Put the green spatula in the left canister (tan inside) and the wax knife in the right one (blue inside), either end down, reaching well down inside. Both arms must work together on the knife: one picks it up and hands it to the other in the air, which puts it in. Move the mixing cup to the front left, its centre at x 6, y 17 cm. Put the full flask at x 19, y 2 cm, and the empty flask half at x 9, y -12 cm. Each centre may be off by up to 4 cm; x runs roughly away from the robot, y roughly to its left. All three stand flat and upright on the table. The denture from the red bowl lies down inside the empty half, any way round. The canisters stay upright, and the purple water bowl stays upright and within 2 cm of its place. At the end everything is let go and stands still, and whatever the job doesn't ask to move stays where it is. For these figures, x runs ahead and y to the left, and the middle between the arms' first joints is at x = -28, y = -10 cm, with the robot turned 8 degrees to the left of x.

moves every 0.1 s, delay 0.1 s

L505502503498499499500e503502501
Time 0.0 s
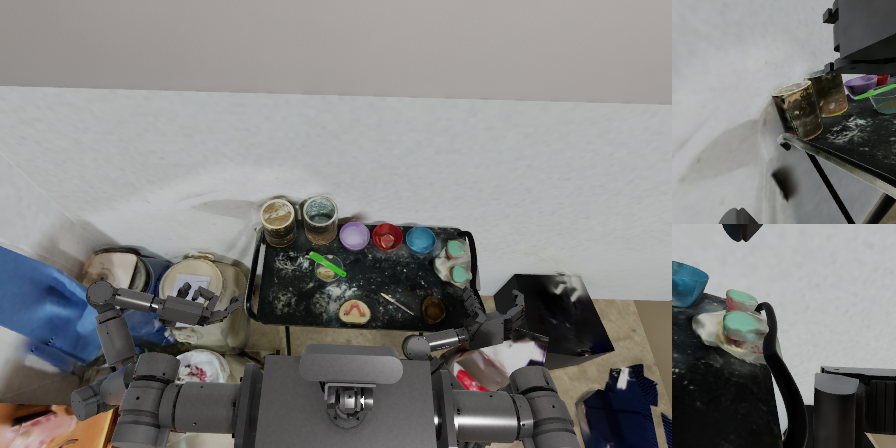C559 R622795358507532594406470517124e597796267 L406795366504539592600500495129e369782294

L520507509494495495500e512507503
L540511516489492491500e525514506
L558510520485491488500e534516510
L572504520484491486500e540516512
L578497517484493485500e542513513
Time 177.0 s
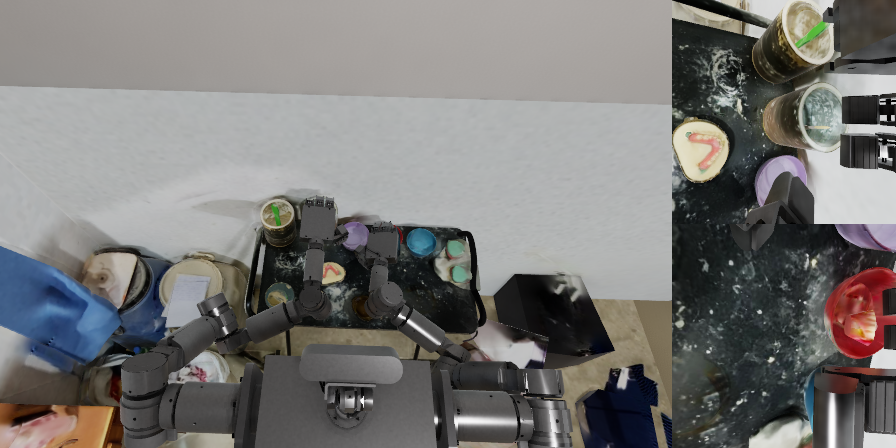C559 R546811405511599503439509421106e586782307 L499770409517597514463493593036e433769324

R509496509502498498500
R509496510502497498500e506503498
R509496510502497498500e506503498
R509495509502498498500
R507497506
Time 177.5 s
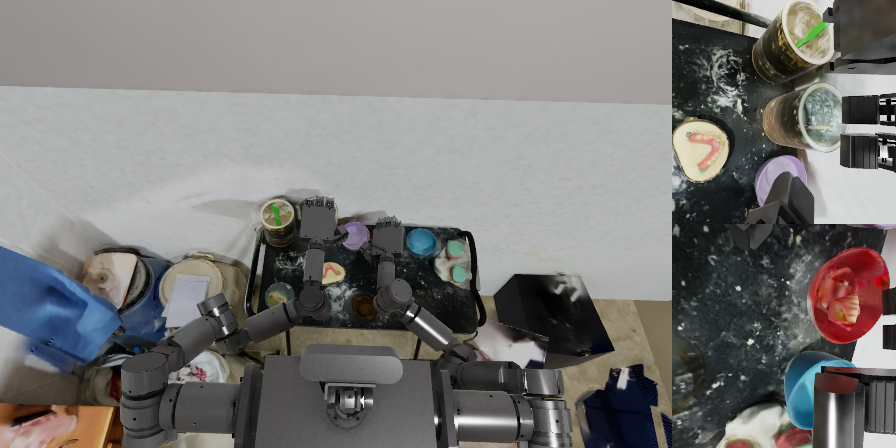C559 R551809410515599507443515419106e590783308 L499770409517597514463493593036e433769324

R504498508501499499495
R504498512502498499495
R505498513502498499500
R506499513501498498500
R503499508
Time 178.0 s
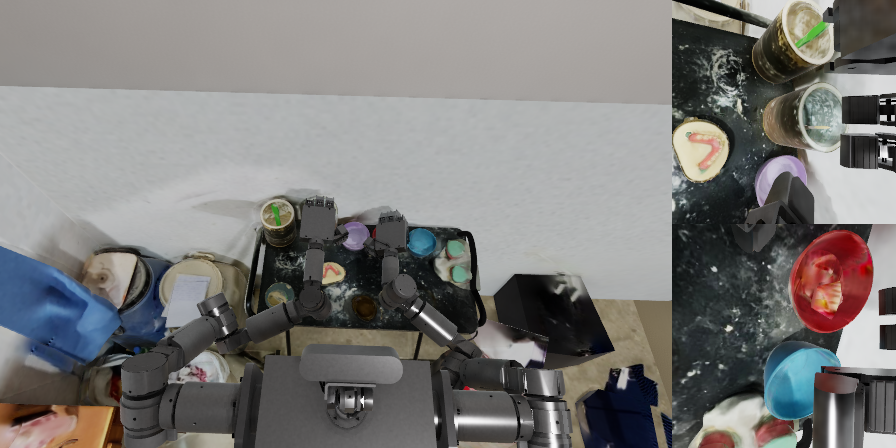C559 R554808415517598510446518418101e593782311 L499770409517597514463493593036e433769324

R503498508501499499495
R505498512502498499495
R505498513502498498500
R505499512
R503499508
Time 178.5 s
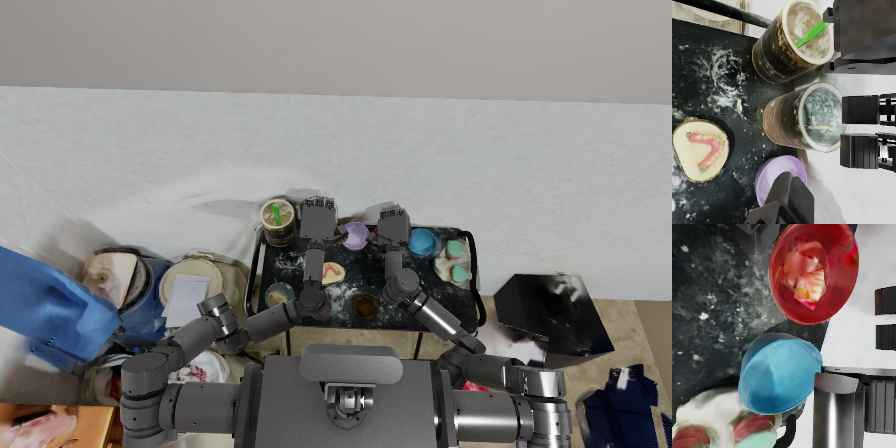C559 R556807421519597513449521417095e596780314 L499770409517597514463493593036e433769324

R504501506501499499489
R505503507502498498489
R506503507502498498506
R506503507
R505503506501499499500
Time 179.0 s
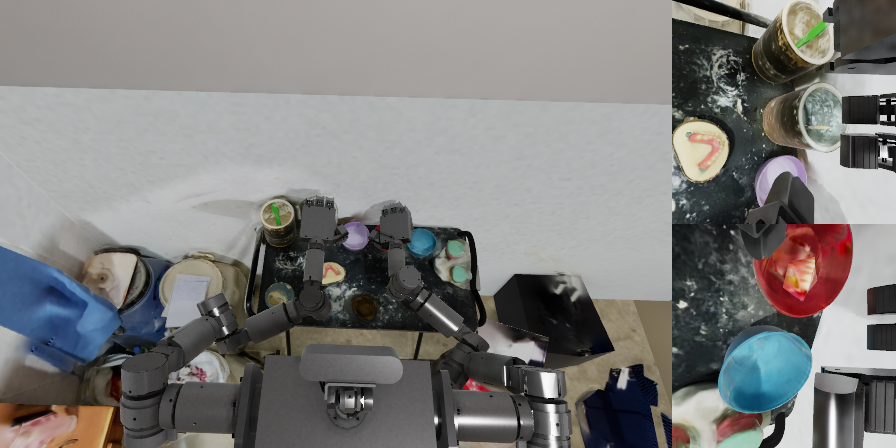C559 R559808424521597515452524416082e598780315 L499770409517597514463493593036e433769324

R504502506501498498500
R504501505
R504502504
R503502504501499499500
R503501504
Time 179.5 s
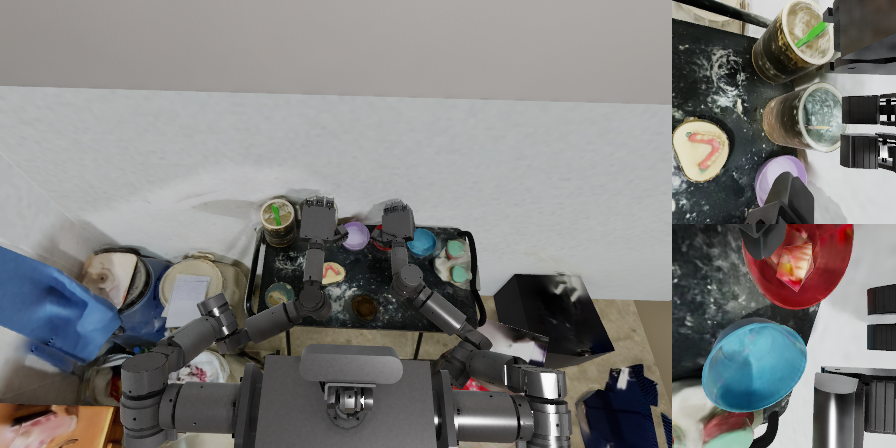C559 R561810427522596517454526415082e599779316 L499770409517597514463493593036e433769324

R503501503
R501501502
R501502502501499500500
R501502502
R502502501
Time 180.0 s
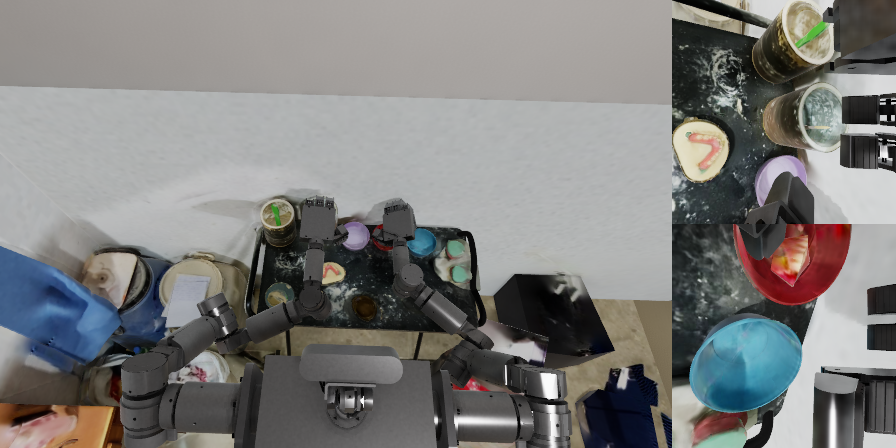C559 R562810428523596519455527415082e600779317 L499770409517597514463493593036e433769324

R501502501501500499500
R501502502
R501501502
R501502501
R501502501
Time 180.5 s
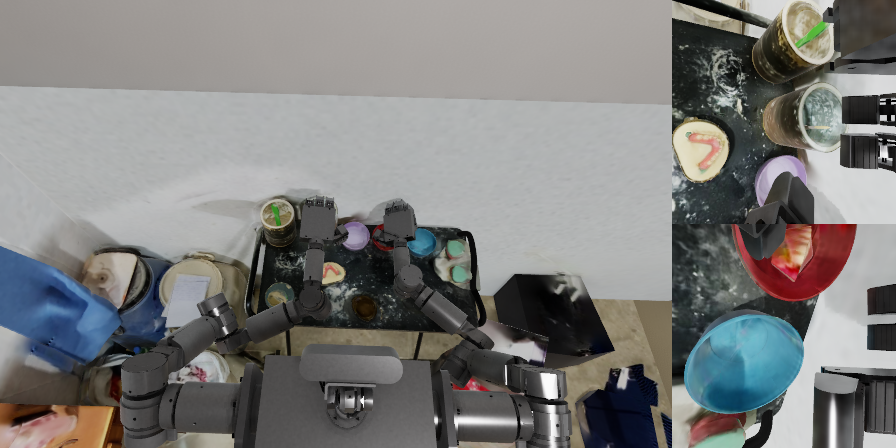C559 R563812429524595519455529415082e601779317 L499770409517597514463493593036e433769324

R501502501500499499500
R501501501
R501501501
R501502501
R501502501
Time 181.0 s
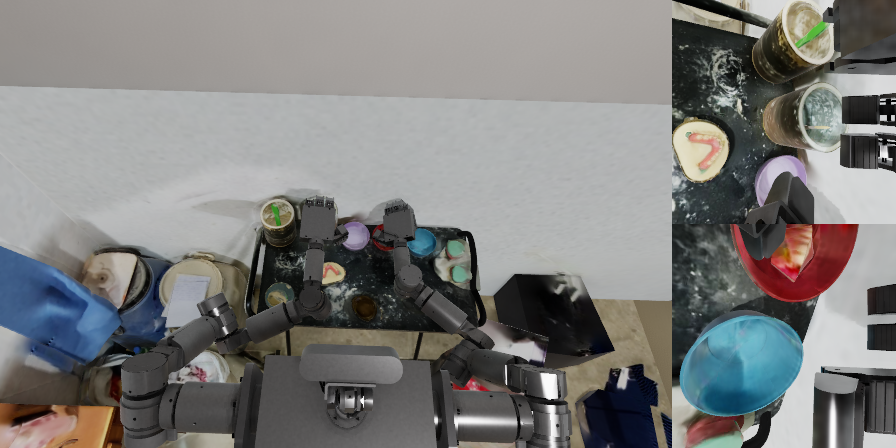C559 R563813429524595519456529415082e601779317 L499770409517597514463493593036e433769324

R501502501
R500500501
hold
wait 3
R500503500
R500505501
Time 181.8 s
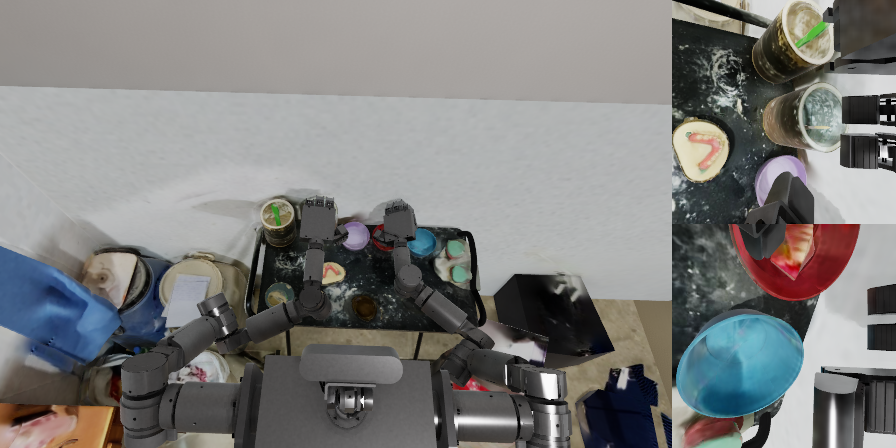C559 R564814430525595519456529415082e601779317 L499770409517597514463493593036e433769324

R500505501
R500505500
R500504500501500500500
R500504500
R500503500
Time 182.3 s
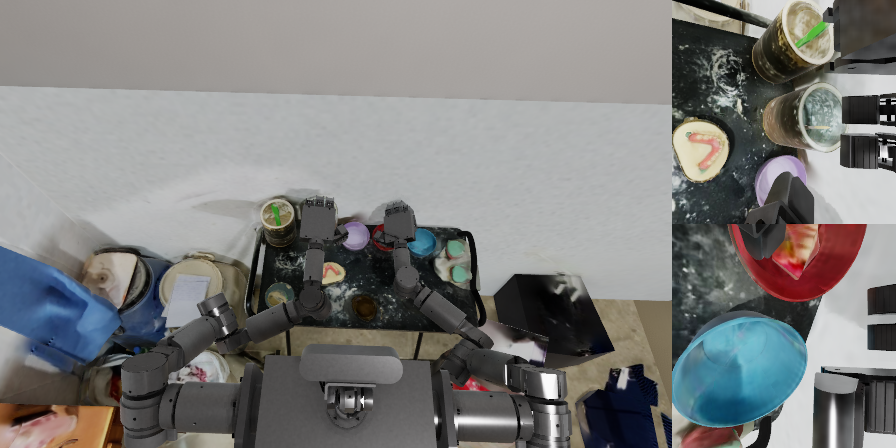C559 R564816430525595520456530415082e600778317 L499770409517597514463493593036e433769324

R500503500
R500503500500501500500
R500502501
R499501500
R500502500
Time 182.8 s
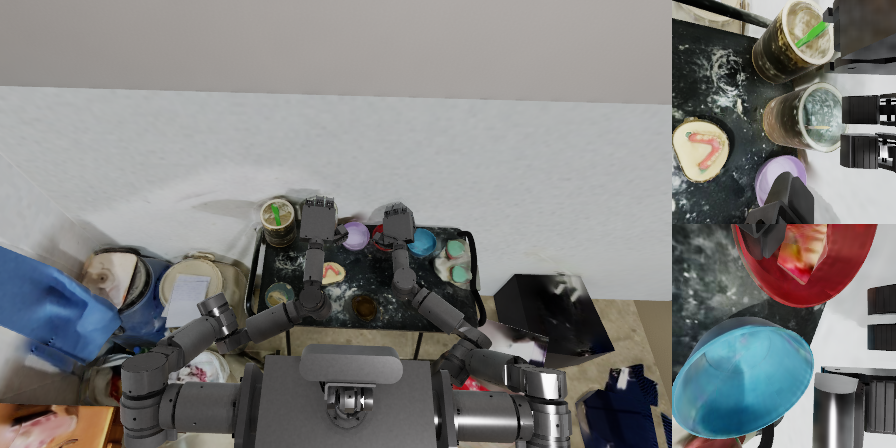C559 R563818430525595520456529415082e599778317 L499770409517597514463493593036e433769324

R500502500
R500502500
R500502500
R501502500
R500502500
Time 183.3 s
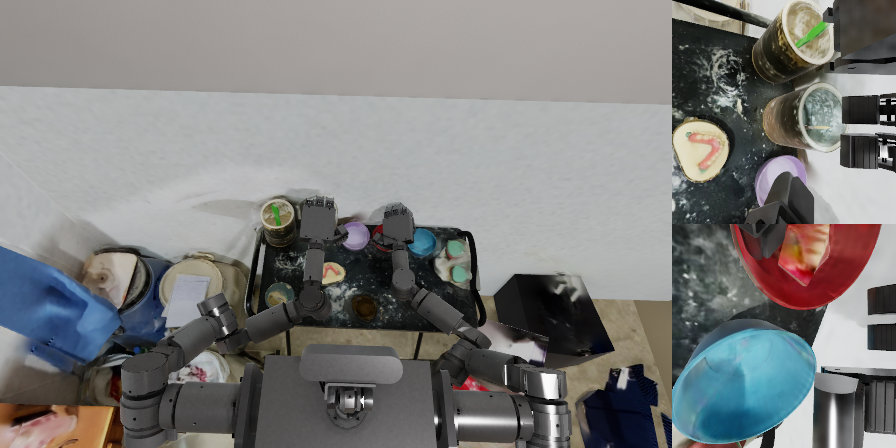C559 R563819430525595520456529415082e598778317 L499771409517597514463493593036e433769324

R500502500
R500502500
R500502500
R500501501
hold
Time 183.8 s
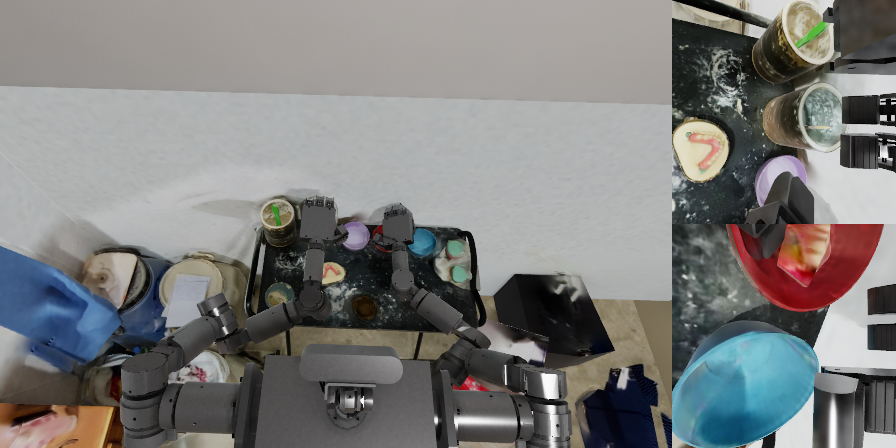C559 R563820430525595520456529415082e598778317 L499771409517597514463493593036e433769324

hold
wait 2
R499501500502500500492
R499501500503500499492
R499500501503500498495
R498500501503500499494
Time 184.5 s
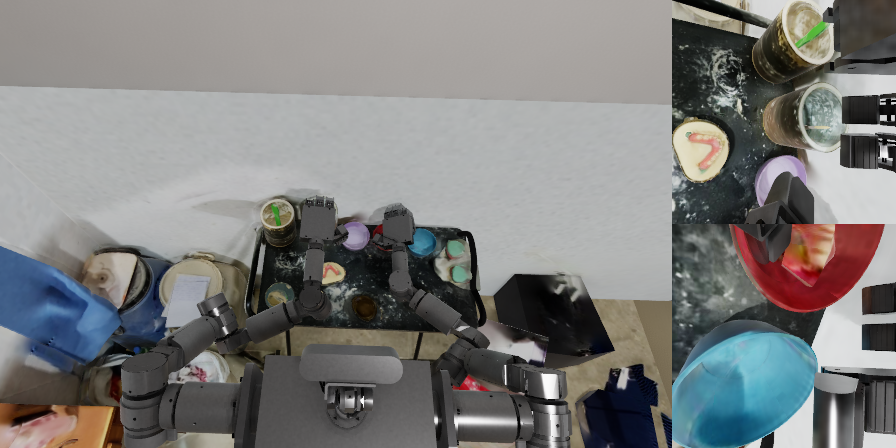C559 R563820431526594523456533416070e597778317 L499771409517597514463493593036e433769324

R499500500503500499493
R498500500504500499494
R498501500504500499495
R499500501503500498494
R499501500503500498493
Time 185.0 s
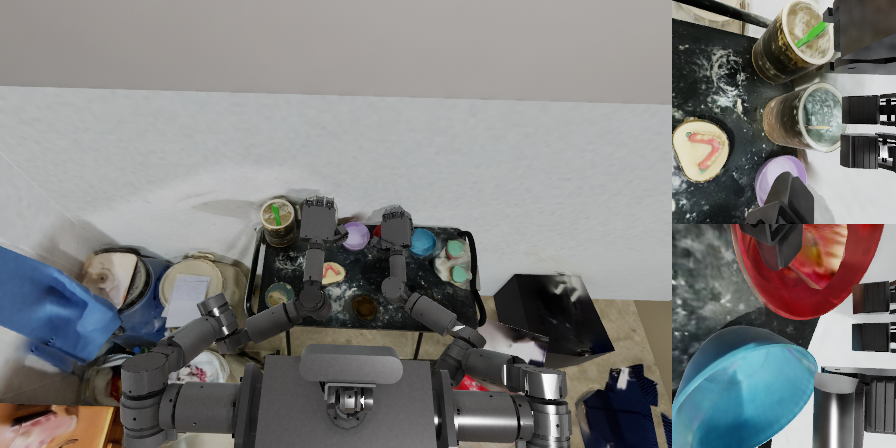C559 R562821430528592528457538418049e594777318 L499771409517597514463493593036e433769324

R498501500503500499494
R499501500
R499501500502500499494
R498502499503500499493
hold
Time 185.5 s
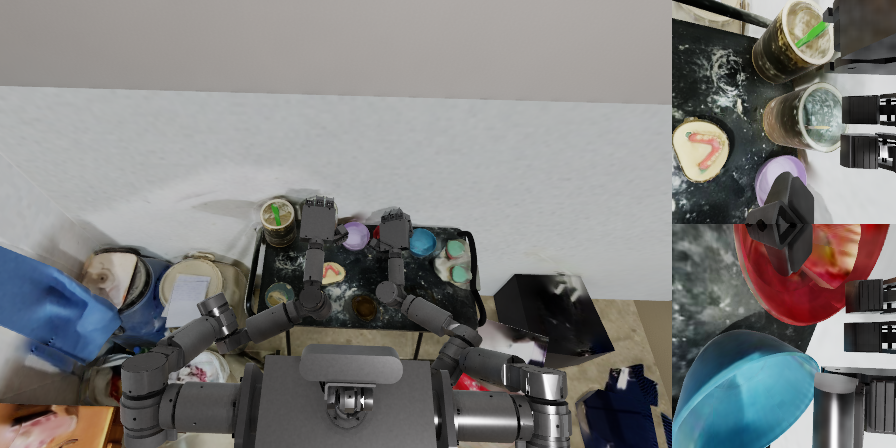C559 R562822430529590533457543420032e592776318 L499771409517597514463493593036e433769324

R500500500501500500492
R500500500500500500492
R500500500500500500493
R500500500500500500493
hold
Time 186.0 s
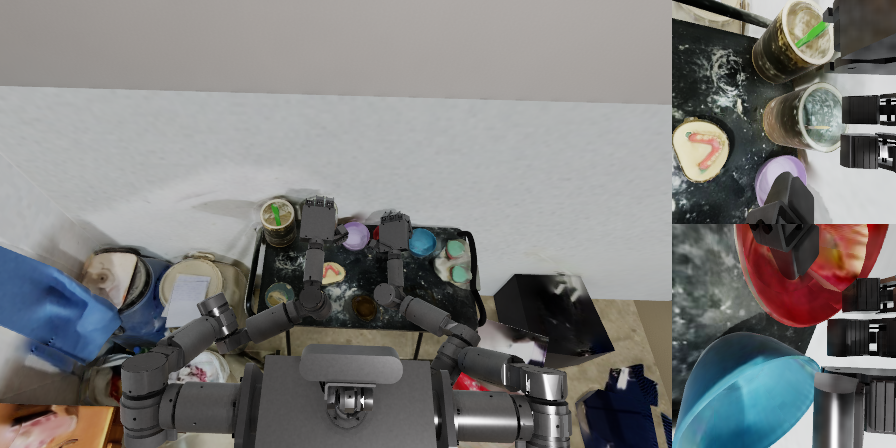C559 R562822430529590533457543421019e591775319 L499771409517597514463493593036e433769324

hold
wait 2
R500499500
R500498500
R500495500
R500493500
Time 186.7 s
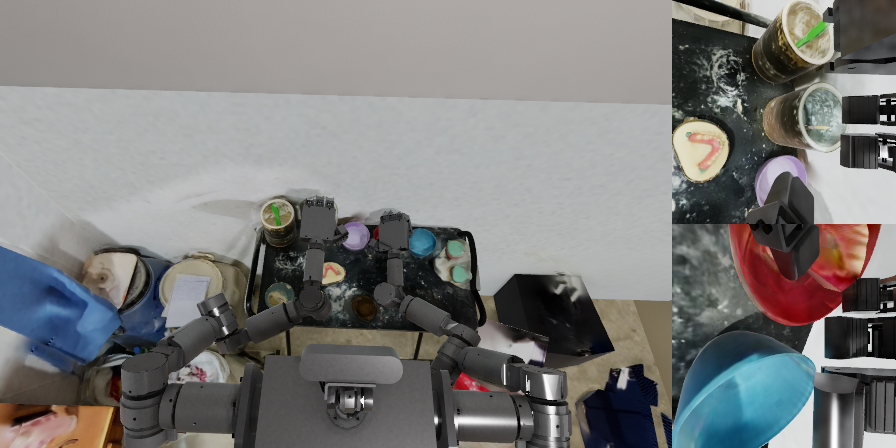C559 R561820430530589534457544421019e591775318 L499771409517597514463493593036e433769324

R500496500
hold
hold
hold
R500486500
R500472500
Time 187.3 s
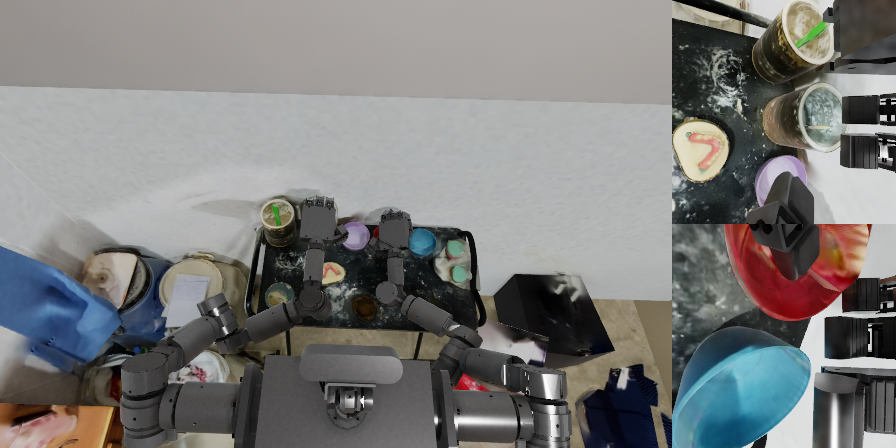C559 R561817430530589533457544421019e594777317 L499771409517597514463493593036e433769324

R497471492500498501500
R494472483500496501500
R494487483499495501500
R494499486499496501500
R495501487500497500500
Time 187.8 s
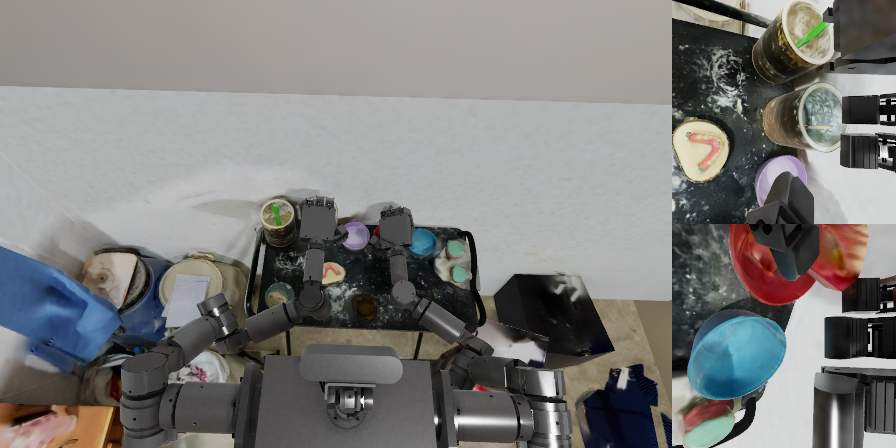C559 R559806424528589535462544419019e602783311 L499771409517597514463493593036e433769324

R495501487500497500500
R496501487499497500500
R495501487499497500500
R495501487500496500500e503509486
R497501491e500508486
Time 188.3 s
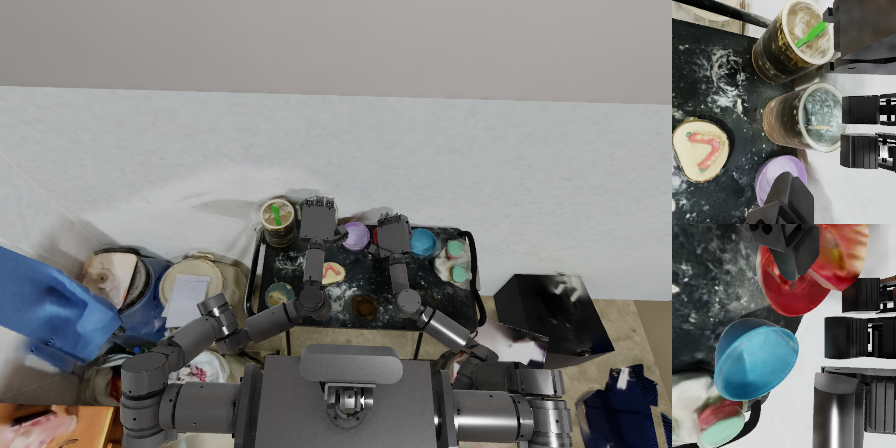C559 R556806418526590536467543416019e605786307 L499771409517597514463493593036e433769324

R497502490500498501500
R495501488500497501500
R495500487500497500500
R495501487500497500500
R495501487500496500500
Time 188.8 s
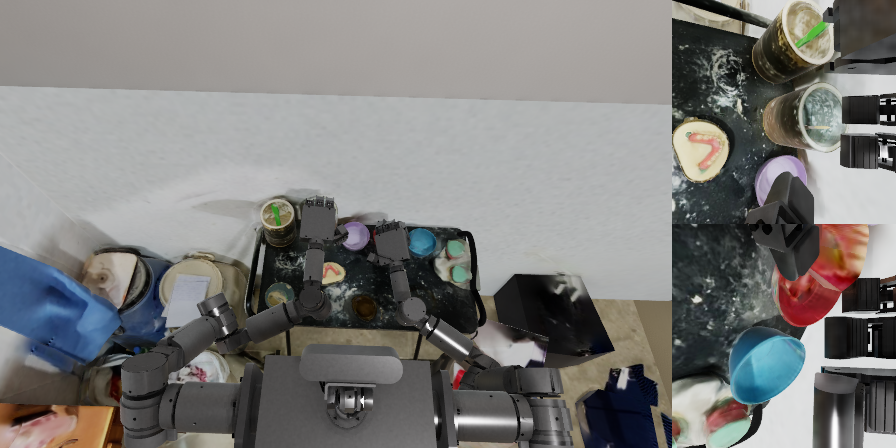C559 R554806411523590538471544415019e607790301 L499771409517597514463493593036e433769324

R495501488500497500500e501507485
R495501487499497500500e498507483
R496501490
R496501491500497500500
R496501489500496500500
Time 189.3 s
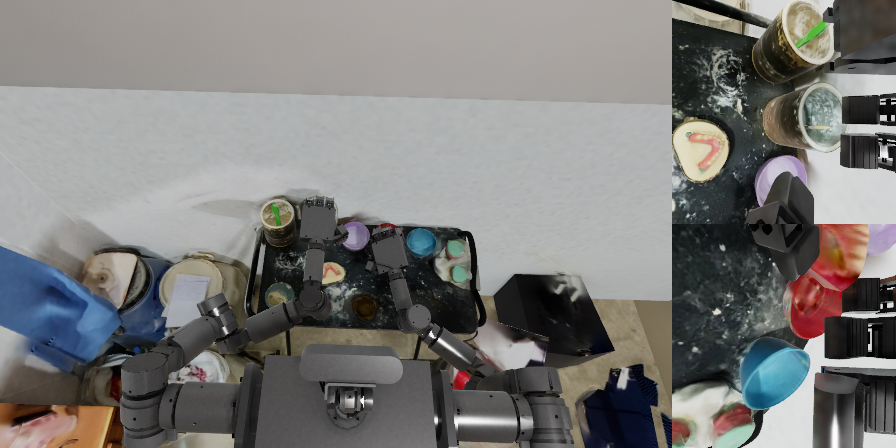C559 R551806406521590539476543413019e608792295 L499771409517597514463493593036e433769324

R496502487500497500500
R495502487500497500500e499505484
R495502487500496500500e499505483
R495502487499496500500
R495501487500497500500
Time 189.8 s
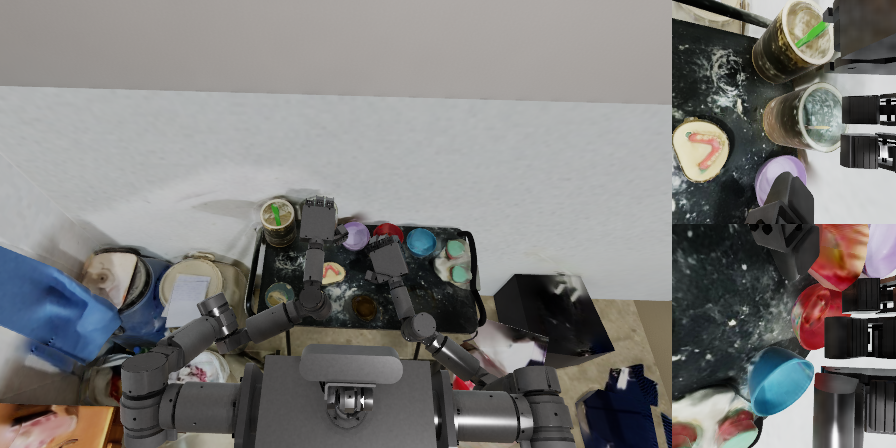C559 R549807399519590540482543412019e610794289 L499771409517597514463493593036e433769324

R496501491
R497502491500497500500
R496502488499496500500e501503486
R495502487499496500500e498504483
R494502487500496501500
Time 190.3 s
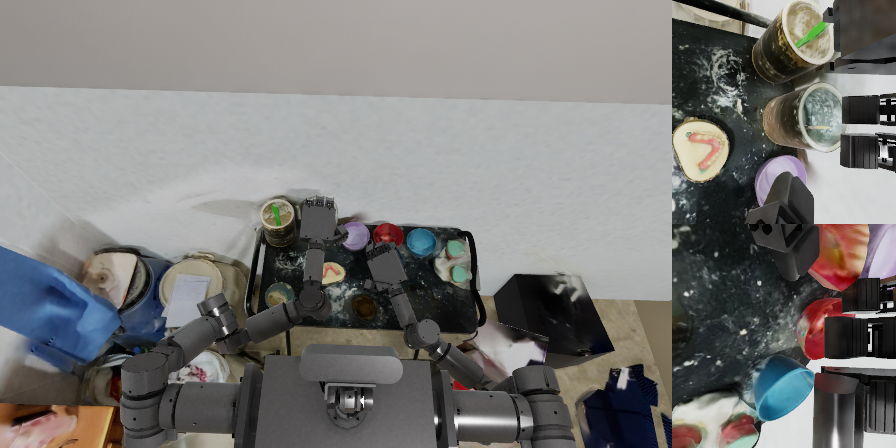C559 R545808392517590541488543410019e611795284 L499771409517597514463493593036e433769324

R495503487500496500500
R496503488500496499500
R496502488500497500500
R497501491500498500500e497502487
R496502491500497500500e497502486
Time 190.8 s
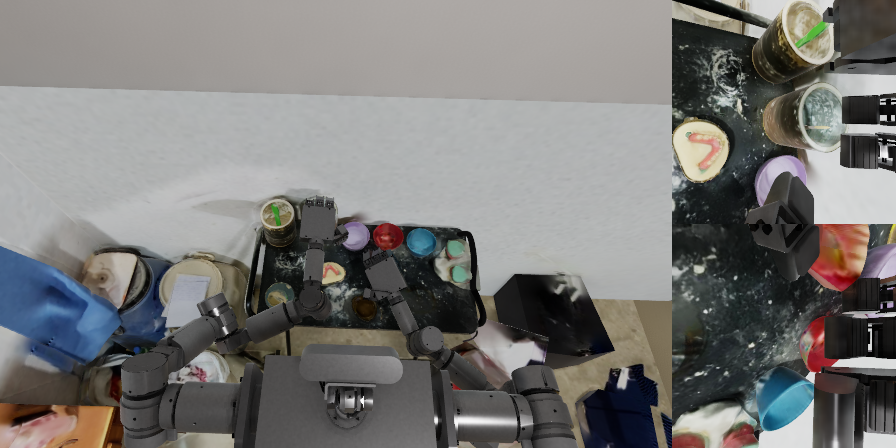C559 R543809386515590542494543410019e613796279 L499771409517597514463493593036e433769324

R495503488499496501500
R495503487499496500500
R495503487500496500500
R495503487500496500500e500501487
R496502488500496499500e499501486
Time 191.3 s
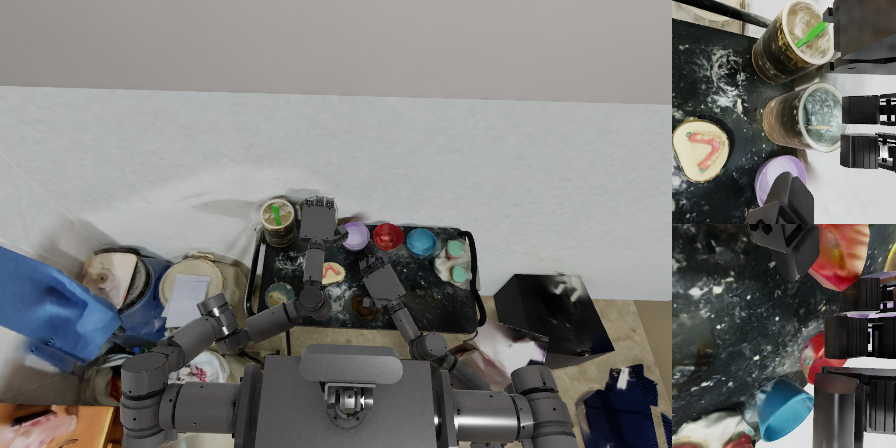C559 R540811380511590542501542409019e614797274 L499771409517597514463493593036e433769324

R496502488500497500500
R496502491500498501500
R497502492500497500500
R497502492500497500500
R497502492499498500500
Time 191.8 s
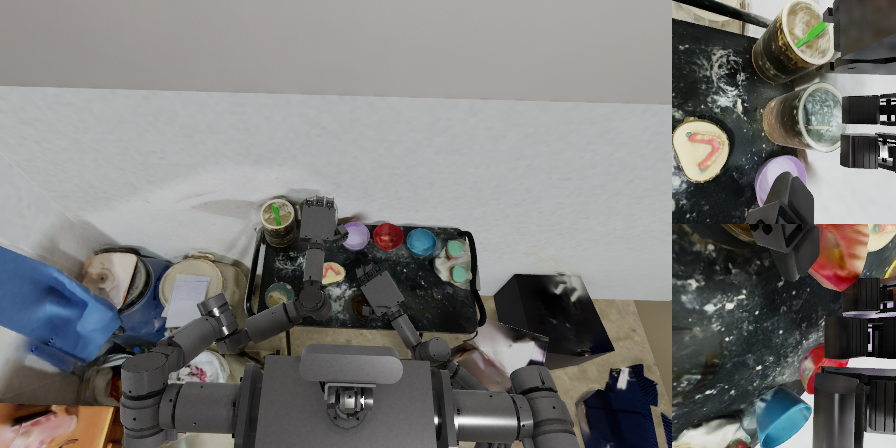C559 R538812375509590543505542410019e614797269 L499771409517597514463493593036e433769324

R497501493500498500500
R497501493500498500500e497500490
R498501494500498500500
R497501494
R498501495500499499500
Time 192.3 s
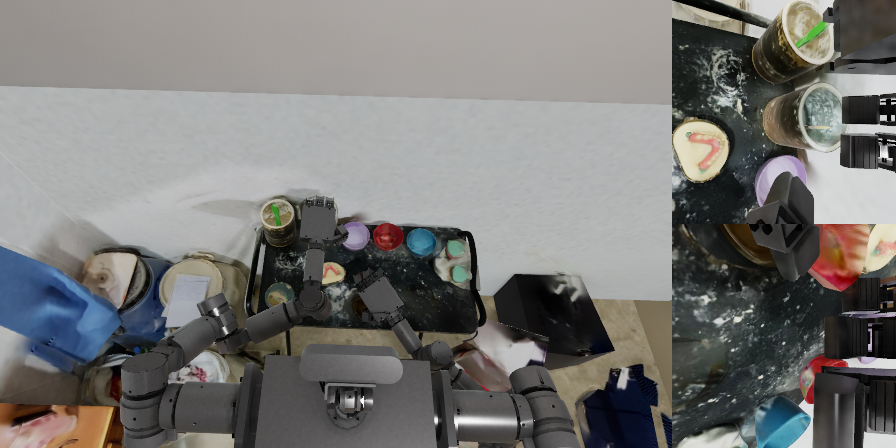C559 R537812371507590543509542410019e615797266 L499771409517597514463493593036e433769324

R498501496500498500500
R499501496
R500500497
R499501497500499500500
R499501497
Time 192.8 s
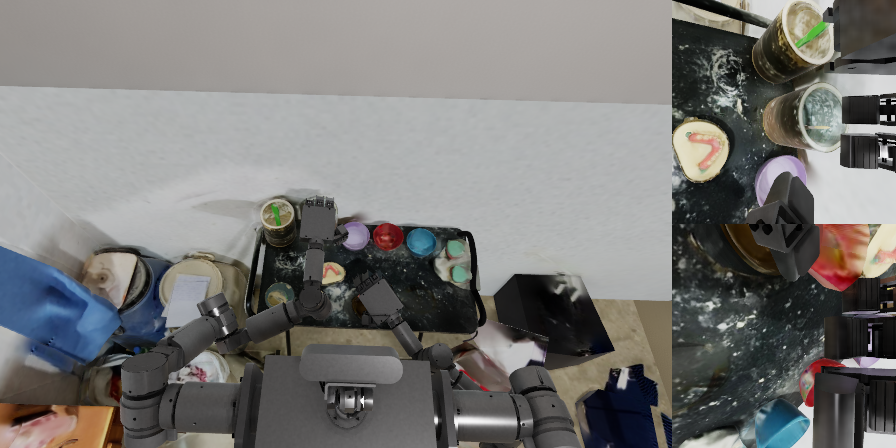C559 R536813369506590543511542410019e615797265 L499771409517597514463493593036e433769324

R499500498
R499500498500499500500
R499501498
R499501498e495500494
R499500498500499500500e495500494
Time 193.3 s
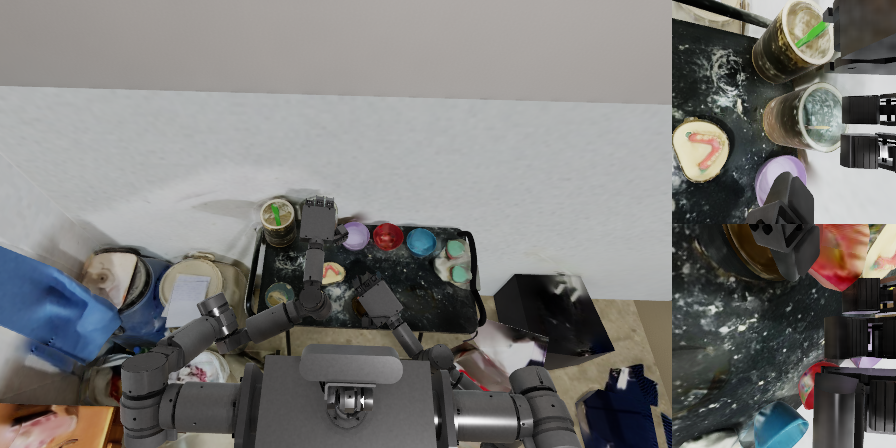C559 R535813368506590543512542410019e615797264 L499771409517597514463493593036e433769324

R499500498
R499500498
R499501498
R499501498500499500500
R499500498
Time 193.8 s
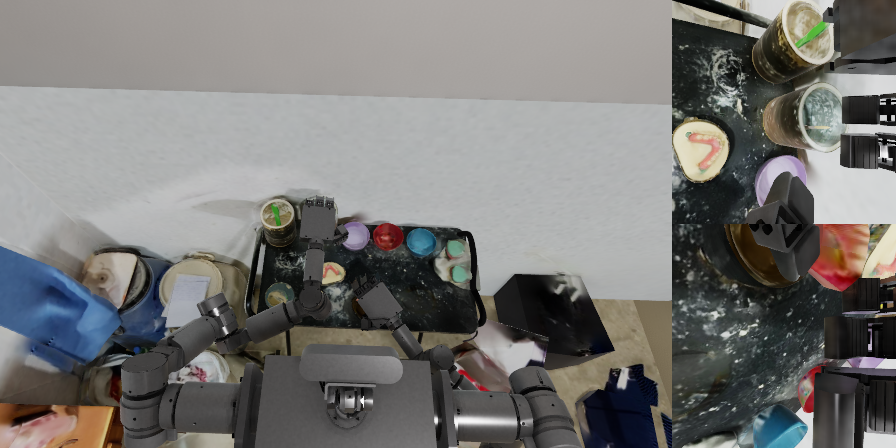C559 R534813367505590543513542410019e614797262 L499771409517597514463493593036e433769324

R500500498
hold
hold
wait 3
R499506499499500499500e503500505
R499512499497500498500e502500505
